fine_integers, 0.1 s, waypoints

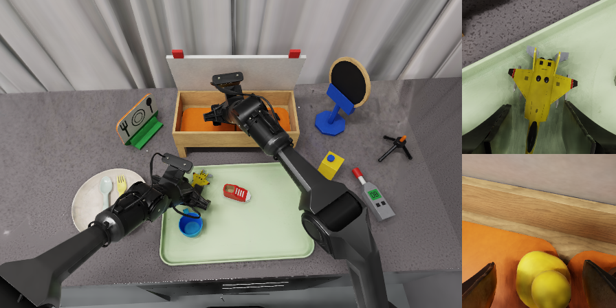R 529 -2 104, 65 18 -73, 23 -97 -3, 66. L 328 101 26, 50 -27 -82, -47 -88 0, 38. Camera 4 -2 722, 53 0 -85, -2 -100 -1
52918,-223,10421,-28051,-3140,-10897,6639,32841,10093,2639,27775,-6899,8739,3850

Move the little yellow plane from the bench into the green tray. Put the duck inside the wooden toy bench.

51225,-1424,12900,-28146,-3087,-10754,6720,31119,11004,5601,27776,-6720,8936,3954
